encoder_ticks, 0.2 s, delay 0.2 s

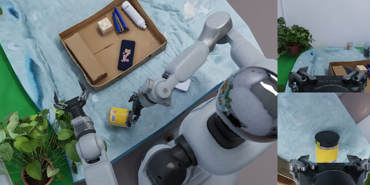R joints -3 80 -65 113 -56 30 -65, 287 182 109, 16 42 -89, -74 65 18, 102. L joints 109 -44 -57 -129 -54 19 -6, 485 341 276, 96 -14 -25, -14 -99 1, 102. Camera 7 307 1443, 24 -16 -96, -56 -83 0
2019,2953,1305,3329,1411,2389,1306,102,3284,1549,1396,583,1437,2267,1977,102

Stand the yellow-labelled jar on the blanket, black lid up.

2022,2955,1287,3320,1401,2378,1324,102,3284,1549,1396,583,1437,2267,1977,102
